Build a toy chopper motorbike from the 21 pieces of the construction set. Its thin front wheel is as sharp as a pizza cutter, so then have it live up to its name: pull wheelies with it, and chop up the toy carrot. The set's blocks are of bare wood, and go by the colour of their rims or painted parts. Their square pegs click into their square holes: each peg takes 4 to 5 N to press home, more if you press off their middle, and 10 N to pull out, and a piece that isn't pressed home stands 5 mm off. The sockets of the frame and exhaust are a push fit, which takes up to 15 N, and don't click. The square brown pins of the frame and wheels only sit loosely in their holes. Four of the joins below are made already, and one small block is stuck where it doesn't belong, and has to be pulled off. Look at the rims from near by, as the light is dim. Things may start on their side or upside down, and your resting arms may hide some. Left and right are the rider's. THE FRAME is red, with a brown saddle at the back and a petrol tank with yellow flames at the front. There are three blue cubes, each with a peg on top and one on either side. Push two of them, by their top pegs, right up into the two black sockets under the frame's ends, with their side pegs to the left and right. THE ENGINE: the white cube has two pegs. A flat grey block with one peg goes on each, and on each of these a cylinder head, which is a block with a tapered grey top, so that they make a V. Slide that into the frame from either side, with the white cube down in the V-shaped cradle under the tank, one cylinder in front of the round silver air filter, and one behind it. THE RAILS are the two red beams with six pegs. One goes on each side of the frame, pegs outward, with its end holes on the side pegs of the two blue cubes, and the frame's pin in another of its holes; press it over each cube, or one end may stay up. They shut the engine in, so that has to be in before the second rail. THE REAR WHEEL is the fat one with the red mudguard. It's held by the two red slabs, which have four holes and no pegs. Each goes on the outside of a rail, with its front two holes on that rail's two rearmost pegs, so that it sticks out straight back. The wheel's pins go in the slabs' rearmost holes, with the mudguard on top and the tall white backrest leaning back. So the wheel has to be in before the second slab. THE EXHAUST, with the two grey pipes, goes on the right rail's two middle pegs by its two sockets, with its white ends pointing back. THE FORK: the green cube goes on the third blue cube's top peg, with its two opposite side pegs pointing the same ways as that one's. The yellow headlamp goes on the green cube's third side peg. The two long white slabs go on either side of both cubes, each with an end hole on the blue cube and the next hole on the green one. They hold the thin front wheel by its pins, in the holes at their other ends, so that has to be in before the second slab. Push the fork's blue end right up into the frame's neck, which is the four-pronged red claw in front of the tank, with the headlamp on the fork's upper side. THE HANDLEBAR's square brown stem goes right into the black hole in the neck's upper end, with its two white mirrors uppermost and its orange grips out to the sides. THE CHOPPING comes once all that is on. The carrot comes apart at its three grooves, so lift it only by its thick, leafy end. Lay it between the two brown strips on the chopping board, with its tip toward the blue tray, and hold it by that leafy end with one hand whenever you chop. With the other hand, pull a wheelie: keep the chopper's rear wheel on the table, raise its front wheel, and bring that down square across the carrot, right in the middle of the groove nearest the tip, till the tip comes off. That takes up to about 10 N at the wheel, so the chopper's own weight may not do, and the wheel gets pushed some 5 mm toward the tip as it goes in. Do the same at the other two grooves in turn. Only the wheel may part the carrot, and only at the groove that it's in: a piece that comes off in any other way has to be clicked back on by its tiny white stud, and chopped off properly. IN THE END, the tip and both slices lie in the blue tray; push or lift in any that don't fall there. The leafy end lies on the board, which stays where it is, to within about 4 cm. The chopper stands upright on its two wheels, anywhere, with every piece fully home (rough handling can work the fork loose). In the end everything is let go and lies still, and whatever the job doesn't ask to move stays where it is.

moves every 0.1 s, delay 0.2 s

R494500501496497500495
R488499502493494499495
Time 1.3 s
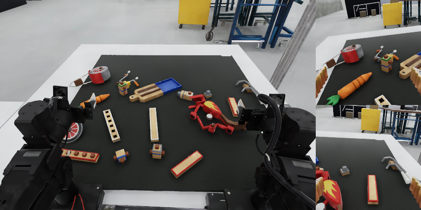C541 R581593357511506599599492490091 L435589364507499600599511493091

R472498504484487498490
R460490504479482495493
R449489505474477492490
R448495504471475489493
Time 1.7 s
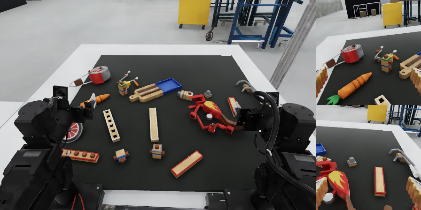C541 R573594358498521598600492504080 L435589364507499600599511493091

R448503502469475486490
R447507500469475483494
R443510496470473481490
R443512493472473479493
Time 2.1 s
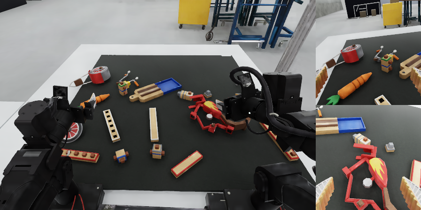C541 R553593361473552581592489538067 L435589364507499600599511493091

R444516488474472477490
R444518483475472476494
R446522476477471474500
R446523472478470473500
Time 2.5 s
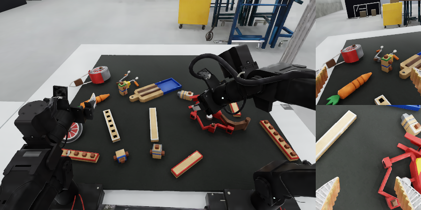C541 R531599360465580549571488569055 L435589364507499600599511493091

R450529466479470472500
R454532461480471471500
R462533457483472471500
R469531455485473472500
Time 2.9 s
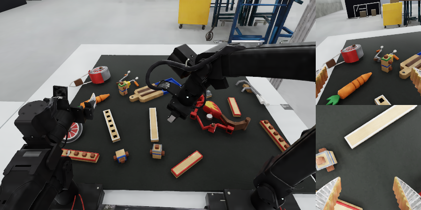C541 R508607353474595520541492591055 L435589364507499600599511493091

R483524463489480476500
R495517472491485480500
R507507484495492486500
R511502491497496490500
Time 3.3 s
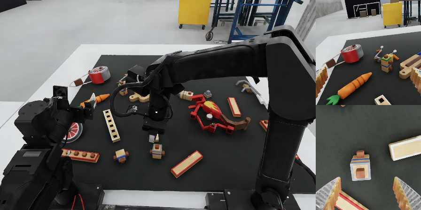C541 R495617341492600503516498599055 L435589364507499600599511493091

R513499495498498492500
R511499496498498493500
R510499496498498494500
R509499496499498494500
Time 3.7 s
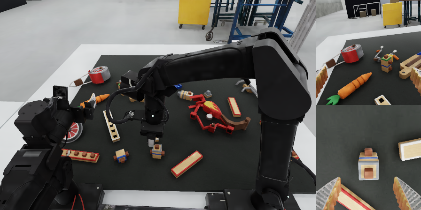C541 R496617340495600502514499599055 L435589364507499600599511493091

R509499497499499494500
R509499497499499494500
R509499496498499495500
R508499496498499495500
R508499496498499495500
R508499496498499495500
R508499496498499495500
R508499496498499495500
R507500497499499495500
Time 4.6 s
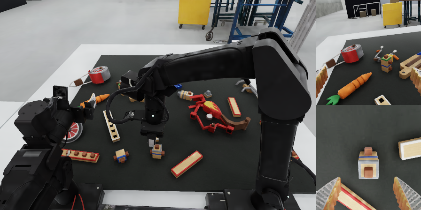C541 R496617340496600502514499599055 L435589364507499600599511493091

R506501498499499496500
R505502498499499497500
R503501499
R502501499
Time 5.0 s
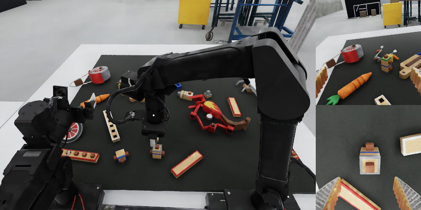C541 R497617339499600500513500599055 L435589364507499600599511493091

R502501499
hold
hold
hold
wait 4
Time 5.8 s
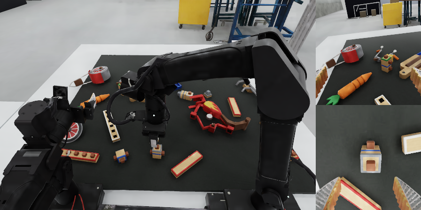C541 R498617339499600500513500599055 L435589364507499600599511493091

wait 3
R500503501
R500506501
R500514502
R501522503
R501529504
R501531504
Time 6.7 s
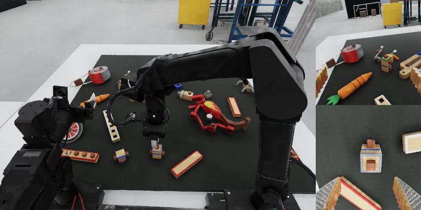C541 R498618339501600500512500599055 L435589364507499600599511493091

R499524505
R497520505502501502500
R497518505502501503500
R499518504502502502500
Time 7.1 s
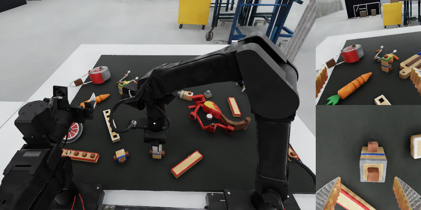C541 R498625339502600499511501599055 L435589364507499600599511493091

R500518503
R500517503
R500516503
R501515503
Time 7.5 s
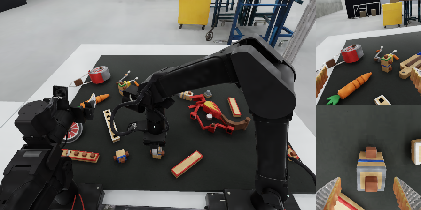C541 R498628339501600500511500599055 L435589364507499600599511493091

R500513503
R501513502
R501511502
R502510501
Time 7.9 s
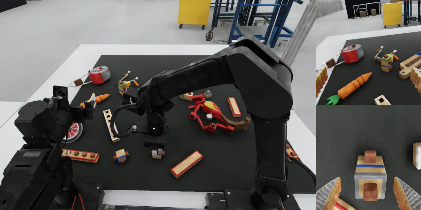C541 R498631339501600500511500599055 L435589364507499600599511493091

R502508502
R502507502
R502507501
R502507501
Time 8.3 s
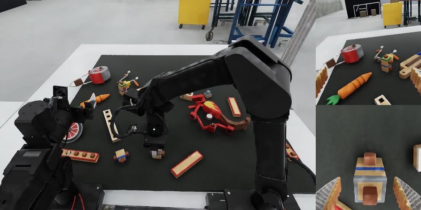C541 R498632339501600500511500599055 L435589364507499600599511493091

R502507501
R503507502
R503507502
R502506501
R501505501
R501505501
R501505501
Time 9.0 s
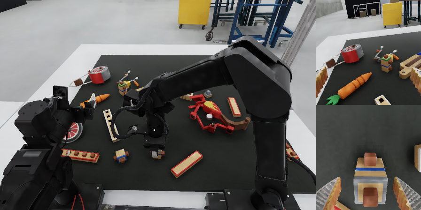C541 R498632339501600501511499599055 L435589364507499600599511493091

R502505501
R502505501
R502504501
R502504501
R502504501
R502504501
R502504501
R501504501
R500502501
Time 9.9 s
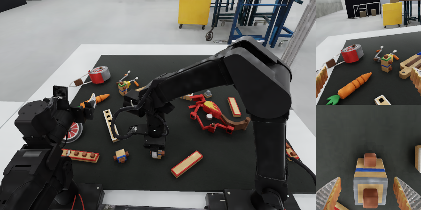C541 R498633339501600500511499599055 L435589364507499600599511493091

hold
hold
hold
hold
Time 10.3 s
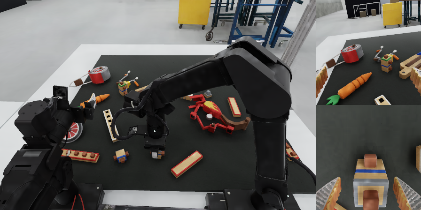C541 R498633339500600501511499599055 L435589364507499600599511493091

hold
R501500501500500500460 L503497503
R501500501500500500460 L506494506500501500500
R501497501500500500465 L517482515501504500489
R500493501500500500471 L526466522504505499489
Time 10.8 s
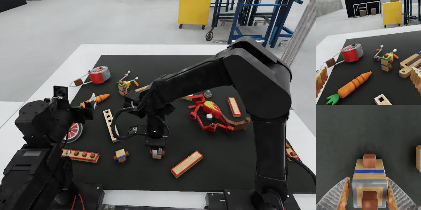C541 R498633339500600501512499599030 L436591365508503600599511492091

R500479501500500501471 L539449525509510500488
R500465502499500501471 L546433526515513499494
R501444502499500504490 L544431519520519501493
R500425503499499507490 L543436513522526503495
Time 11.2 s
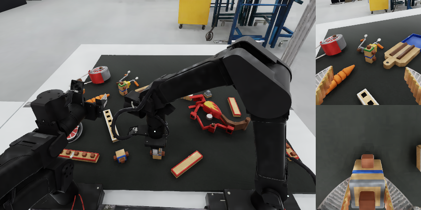C541 R499633339501600500512500599030 L448590372522512597597511477075

R504412501499498511490 L543445503525535506492
R507405498498497514490 L548451496526542509495
R510406493497495516490 L553455487528548511492
R512408490496494516490 L559454479531553512495
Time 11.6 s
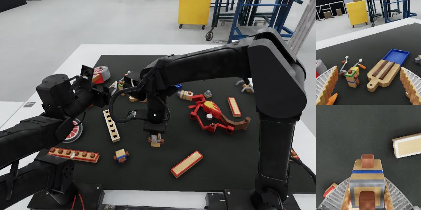C541 R498616343495600503515498599030 L457583376540504591590517459067

R512410488497492518490 L558456470534554512495
R512410488497492520490 L557461464536555511500
R513410487499490522490 L554468456538554510500
R513409487501489524490 L552475453538552509500
